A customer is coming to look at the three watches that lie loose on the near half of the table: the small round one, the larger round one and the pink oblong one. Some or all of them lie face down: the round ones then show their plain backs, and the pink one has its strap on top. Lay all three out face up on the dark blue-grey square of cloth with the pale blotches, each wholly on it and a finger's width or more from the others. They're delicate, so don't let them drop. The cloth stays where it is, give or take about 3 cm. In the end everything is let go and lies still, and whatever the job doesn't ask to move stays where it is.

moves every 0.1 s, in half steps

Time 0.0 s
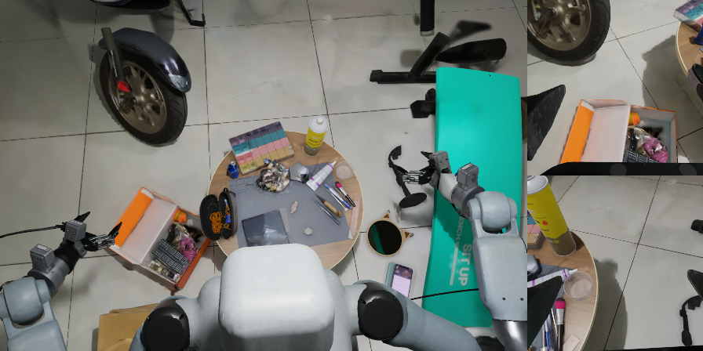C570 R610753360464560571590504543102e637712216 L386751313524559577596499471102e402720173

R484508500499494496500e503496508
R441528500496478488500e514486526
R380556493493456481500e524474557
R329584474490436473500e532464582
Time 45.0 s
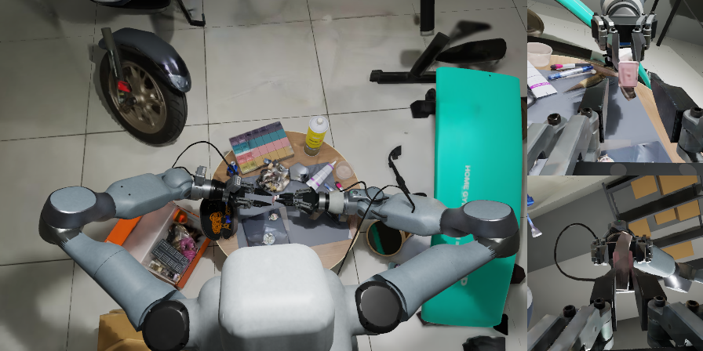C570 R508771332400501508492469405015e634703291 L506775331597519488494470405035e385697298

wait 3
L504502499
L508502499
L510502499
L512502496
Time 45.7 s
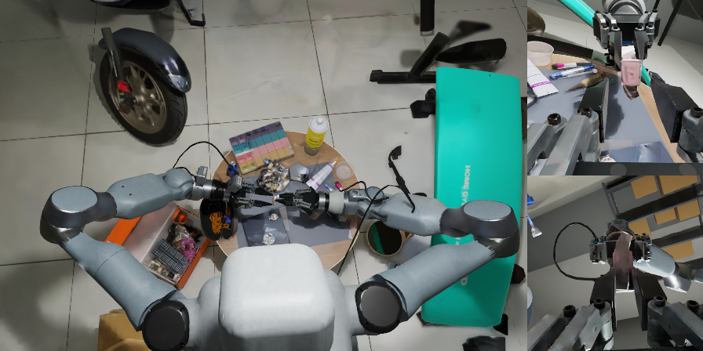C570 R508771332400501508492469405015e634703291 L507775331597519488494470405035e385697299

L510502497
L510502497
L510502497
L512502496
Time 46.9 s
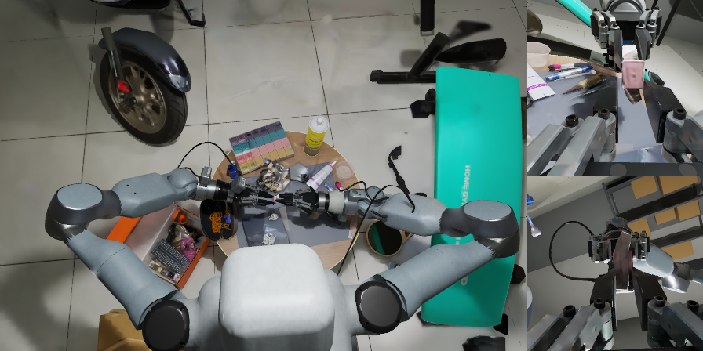C570 R508771332400501508492469405015e634703291 L510776330597519487493470405019e387698301

L502500500500500500489
L500500500500500500491
L500498500500500500494
L500500500500500500495
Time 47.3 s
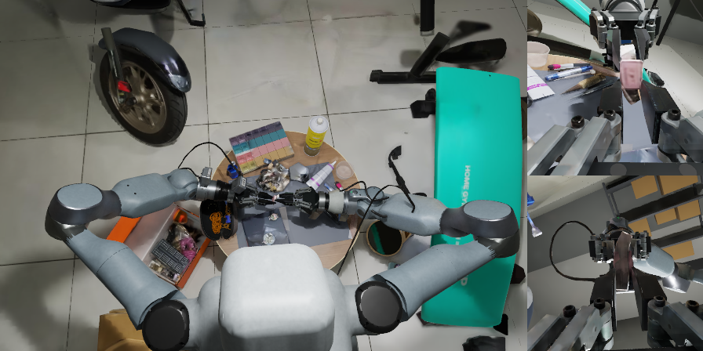C570 R508771333400501508492469405015e634703291 L510777330597519487493470405015e387698301

L500500500500500500495
L500500500500500500504
hold
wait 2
R502500500500500500517
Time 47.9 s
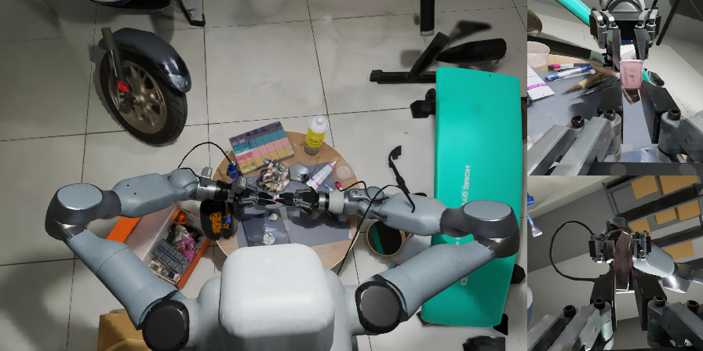C570 R508771332400501508492469405016e634703291 L510777330597519487493470405015e387698301

R500500500500500500517
R500502500500500498513
R502502502
hold
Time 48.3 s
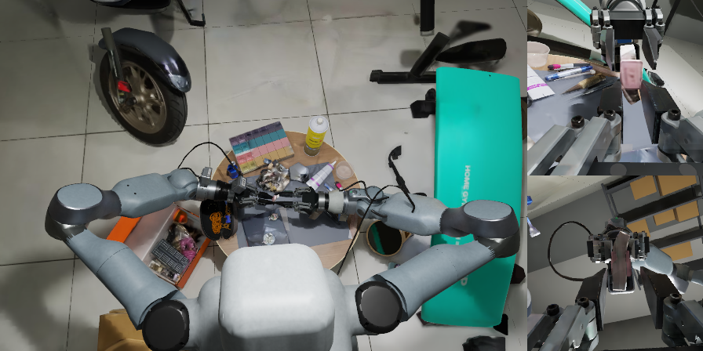C570 R508771332400501507493470405030e634703291 L510777330597519487493470405015e387698301

R502502502
hold
R502502502 L494498501
R504500501 L490498501
R506500499 L480502501499496504500
R506500499 L474508500497494510500
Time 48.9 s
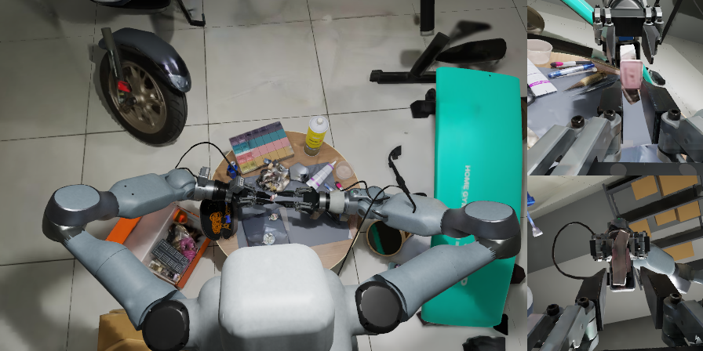C570 R509771332400501508492469405030e635703290 L507777331597521488495469405015e386697299

R506502499 L479516491496492517500
R508500499 L486520488495490521500
R508500501 L490518483495490519500
R508500501 L489516481495490519500
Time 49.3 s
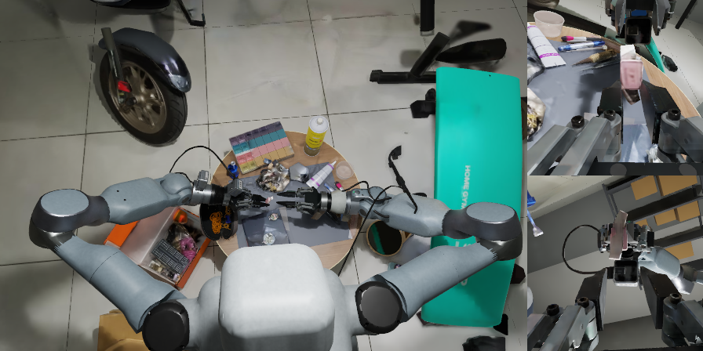C570 R510771332400501508492469405030e635703289 L504781329594534495507466406015e383692295

R510502501 L487520482495488521500
R510502501 L489518481495488519500e482484472
R510502501 L489518481495490519500
R512500500 L489520481495490521500
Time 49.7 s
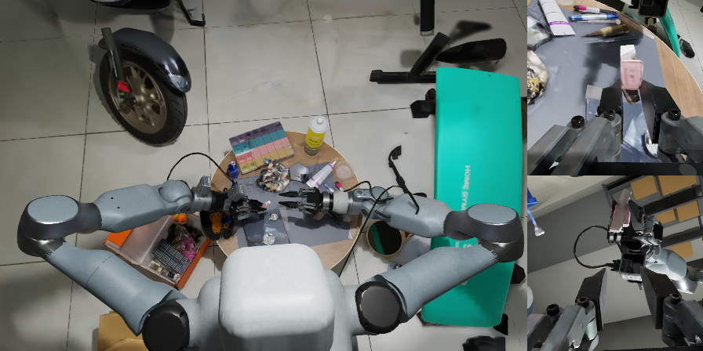C570 R512771332400501507493469405030e636702288 L501786327588548502521465409015e380688290

R512500500 L492520483495490521500
R512500500 L491520481495488521500
R514500500 L489520481495488521500
R514502500 L491518479495488521500
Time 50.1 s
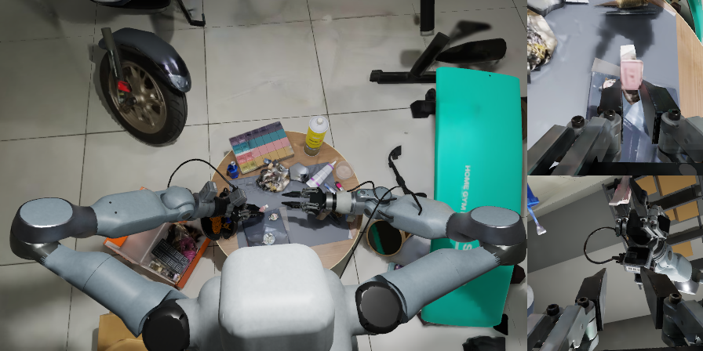C570 R514771332400501507493469405030e636702286 L498791325578562508535467412015e379684288

R514502500 L491520481493488521500
R514500500 L491520479493490521500
R514500502 L491520481495490521500e503496504
R514500500 L491520481495490521500e505498505
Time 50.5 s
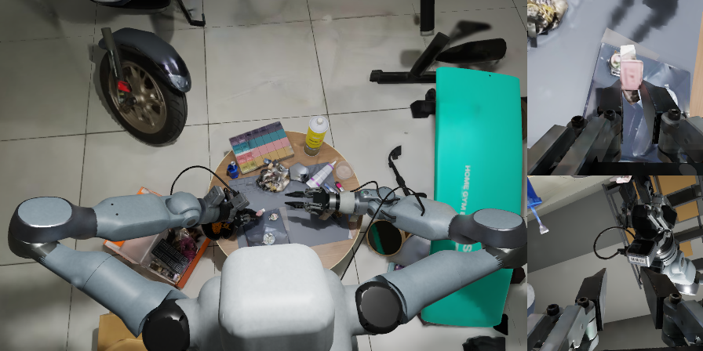C570 R516770332400501507493469405030e637702285 L495796322566574512548470418015e380682289

R516502500 L495518480495490519500
R516502500 L495520480495490519500
R514502502 L493520481495490521500
R514500500 L493520481493490521500
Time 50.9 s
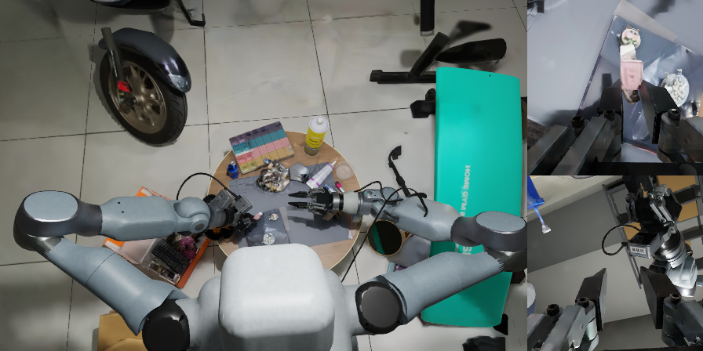C570 R519771331400501507493469405030e638702283 L493800320553584514559475424015e384680293

R514500500 L495520480493490519500
R514500500 L495522482493488523500
R514500500 L495526480494486527500
R512502500 L502516484497492519500
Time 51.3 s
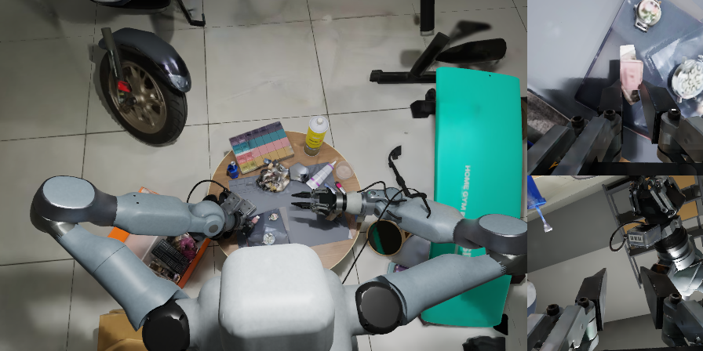C570 R521770331400501507493469405030e639701281 L490805318538591515570483431015e390679301

R512502500 L505514489495492519500
R512500500 L501518496492486527500
R512500500 L506520499492486529500
R510500501 L506520501494486529500
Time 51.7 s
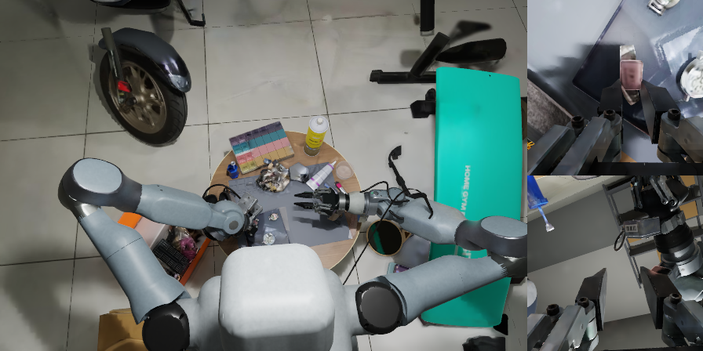C570 R524770331400501507492469405030e639701280 L489809316516598512580495440015e405679313

R510502501 L506520501497488521500
R508502501 L508520503498494512500e540522529
R506502501 L502518500497498507500
R506500499 L504512499
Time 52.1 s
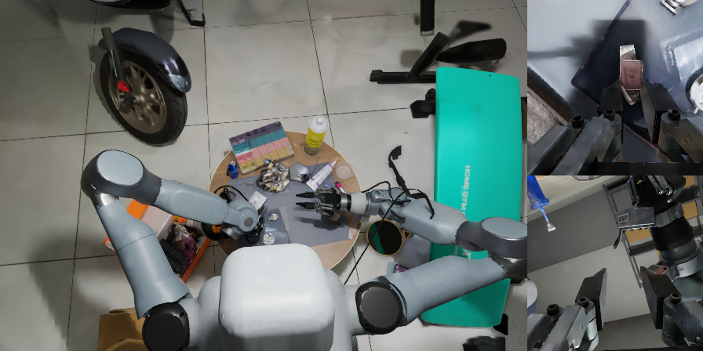C570 R525771331400501508492469405030e639701279 L490812316507599511582501443015e413681318

L504506497500500500514
L504502497500500500513
L502502498500500498511
hold
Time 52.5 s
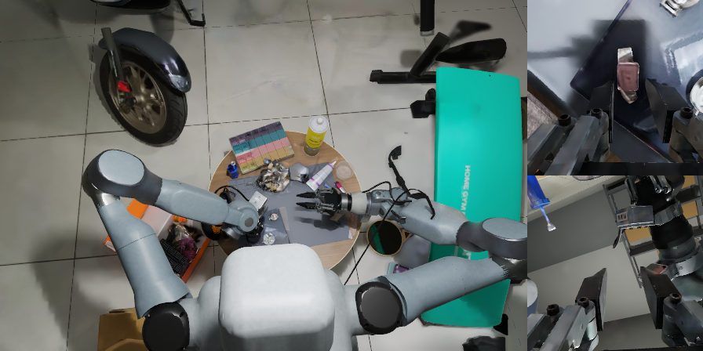C570 R525770331400501508492469405030e640701279 L490813316507599512582501443027e413682319

hold
L501500496
hold
L500494498
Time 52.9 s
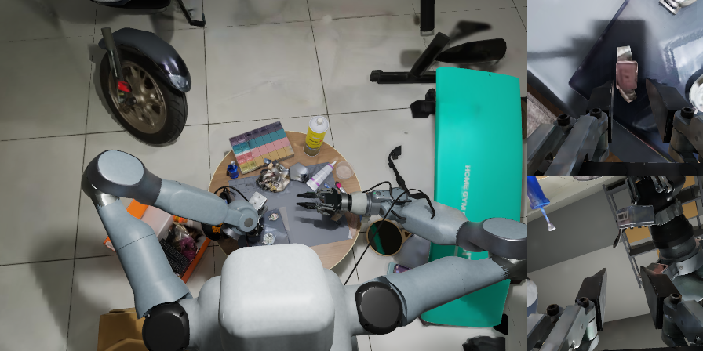C570 R525771331400501508492469405030e640701279 L490813316507599511582500443027e413682318

L500486500
L500482502
L501482506
L501484504
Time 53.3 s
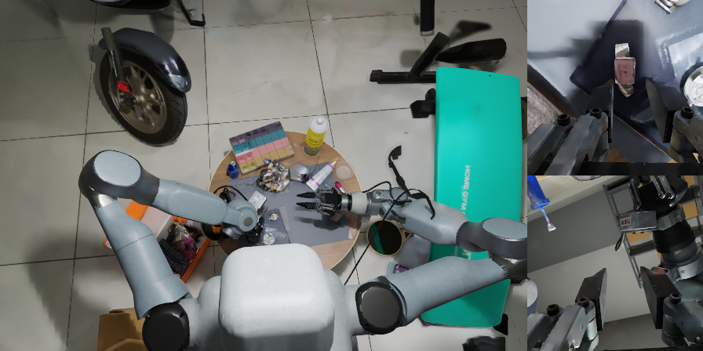C570 R525771331400501508492469405030e640701279 L490810315507599511582500443027e412681318

L501484504
L501488504
L501488504
L501488504
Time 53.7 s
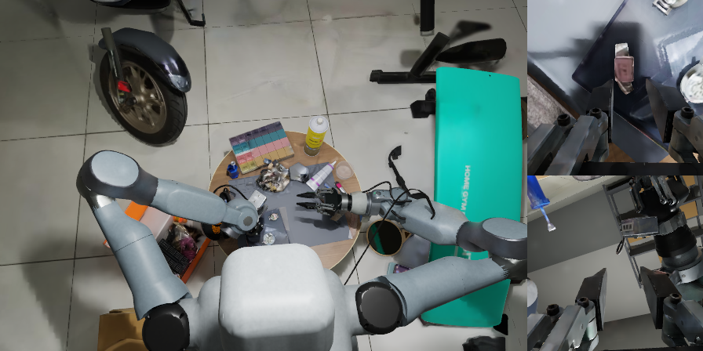C570 R525771331400501508492469405030e640701279 L490808315508599511582500443027e412679317

L501486504
L501486504
L501486504
L501488504
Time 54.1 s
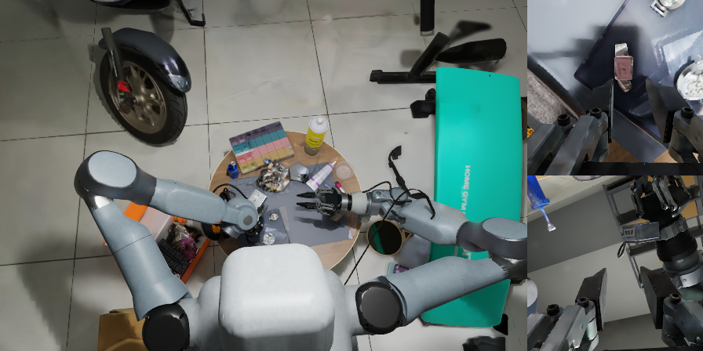C570 R525771331400501508492469405030e640701279 L490806315508599511582500443027e411678316

L501488504e491502495
L500488502e489504495
L502488500
L502492500
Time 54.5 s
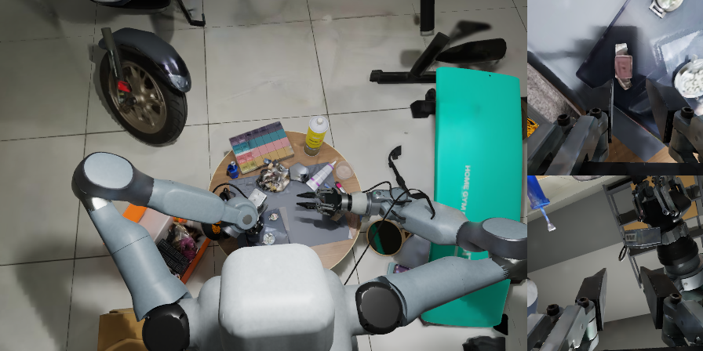C570 R525771331400501508492469405030e640701279 L490804316507599511582500443027e410678316

L500494502
L499496504
L499496504
L501496504
L501498504
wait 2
L494490501
L488480500
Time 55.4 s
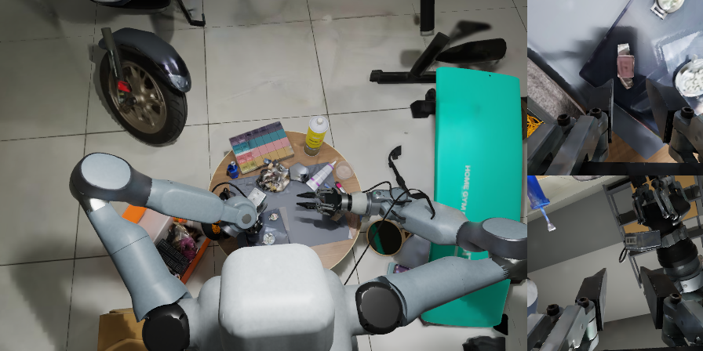C570 R525771331400501508492469405030e640701279 L490803316507599511582500443027e409677315

L473458498
L463444495
L455426496
L449416495
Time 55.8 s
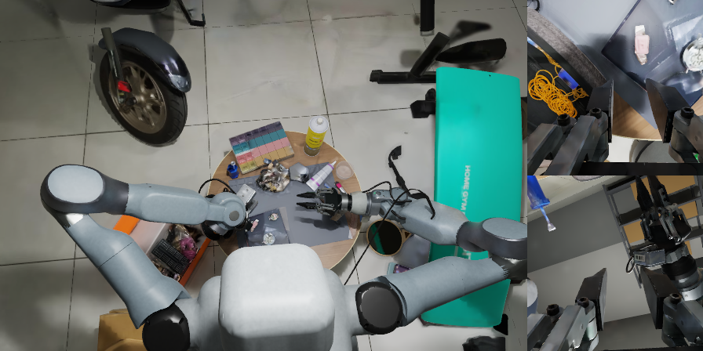C570 R525771331400501508492469405030e640701279 L481791315507599510582500443027e399668304

L451420499
L458430500e460444421
L471452498e484446442
L476466501
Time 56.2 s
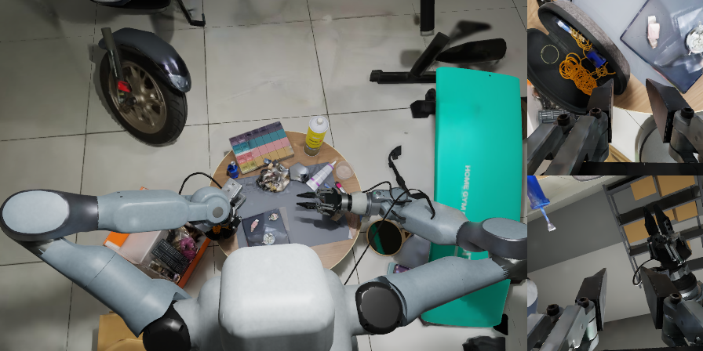C570 R525771331400501508492469405030e640701279 L474779315508599511582500443027e391659290

L488486498
L496496499e503488495
L499502496e506490501
hold
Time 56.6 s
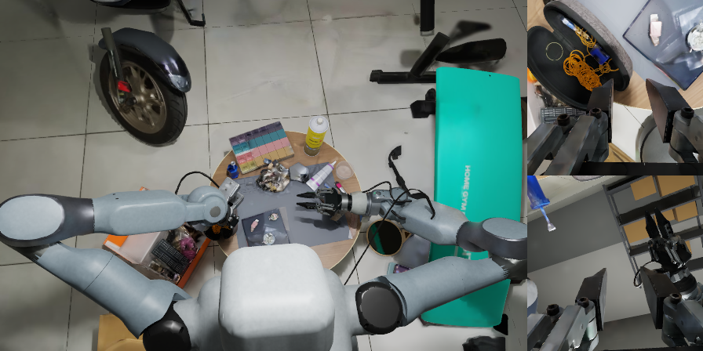C570 R525771331400501508492469405030e640701279 L473777315508599511583500443027e391657288

hold
hold
hold
hold
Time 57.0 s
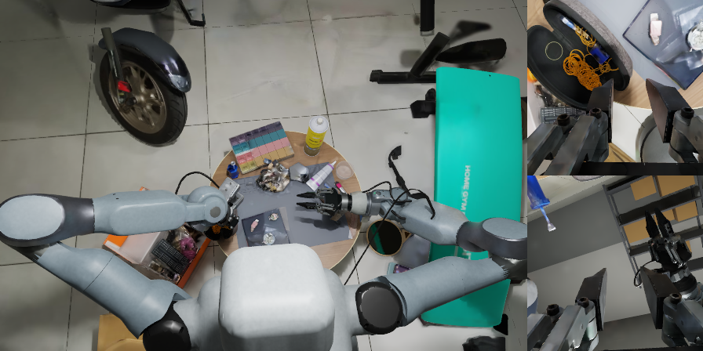C570 R525771331400501508492469405030e640701279 L473777315508599511582500443027e391657288

hold
hold
hold
hold
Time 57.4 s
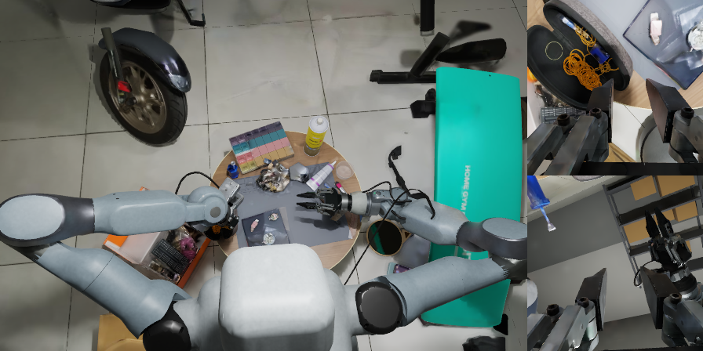C570 R525771331400501508492469405030e640701279 L473777315508599511582500443027e391657288

hold
hold
hold
hold
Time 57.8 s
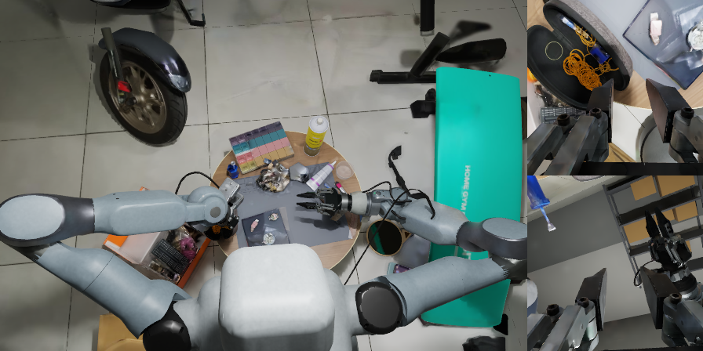C570 R525771331400501508492469405030e640701279 L473777315508599511582500443027e391657288

done
